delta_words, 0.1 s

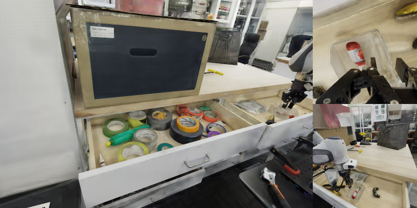R 822 376 787, -1 100 1, -100 -1 -7, 37. Camera 313, 4 48 88, 100 -9 0

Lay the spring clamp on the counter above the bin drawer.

R left 38 up 17 near 22 tipnear 1 cw 15
